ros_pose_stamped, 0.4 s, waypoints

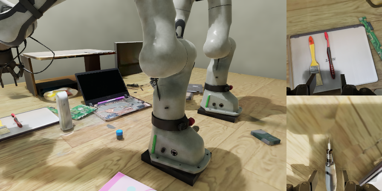R 259 -252 18, -29 -31 -91, 73 -69 0, 45. L 651 527 231, 33 -11 -94, -31 -95 0, 45. Camera -290 772 437, 58 -74 -32, -79 -62 0
right_pose: {position: {x: 0.2594, y: -0.2521, z: 0.0181}, orientation: {x: 0.897, y: 0.386, z: -0.201, w: 0.084}}
right_gripper: {position: 0.0450}
left_pose: {position: {x: 0.6509, y: 0.5267, z: 0.2307}, orientation: {x: 0.972, y: -0.155, z: 0.174, w: 0.030}}
left_gripper: {position: 0.0446}

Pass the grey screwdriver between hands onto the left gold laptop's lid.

right_pose: {position: {x: 0.2597, y: -0.2518, z: 0.0176}, orientation: {x: 0.897, y: 0.385, z: -0.200, w: 0.085}}
right_gripper: {position: 0.0448}
left_pose: {position: {x: 0.6357, y: 0.5194, z: 0.2450}, orientation: {x: 0.975, y: -0.159, z: 0.154, w: 0.030}}
left_gripper: {position: 0.0442}
